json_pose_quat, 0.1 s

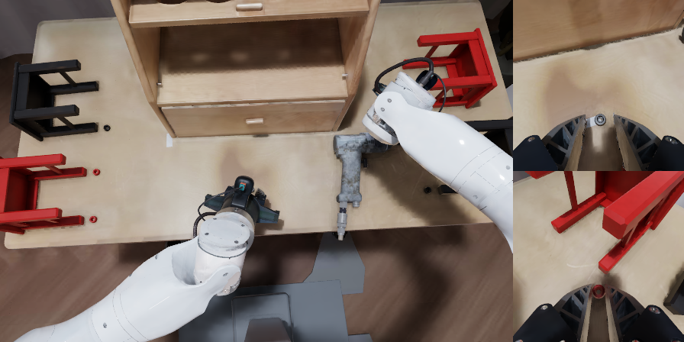R 536 -369 37, 42 -46 -78, -73 -68 0, 13. L 367 11 31, 58 -21 -79, -32 -95 1, 32. Camera 191 2 771, 29 -1 -96, -8 -100 -1
{"right": {"position": [0.536, -0.369, 0.037], "rotation": [0.133, 0.866, -0.376, 0.301], "gripper": 0.013}, "left": {"position": [0.367, 0.011, 0.031], "rotation": [0.058, 0.933, -0.152, 0.322], "gripper": 0.032}}

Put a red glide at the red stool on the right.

{"right": {"position": [0.541, -0.370, 0.034], "rotation": [0.130, 0.864, -0.383, 0.299], "gripper": 0.006}, "left": {"position": [0.366, 0.008, 0.029], "rotation": [0.057, 0.933, -0.152, 0.322], "gripper": 0.033}}
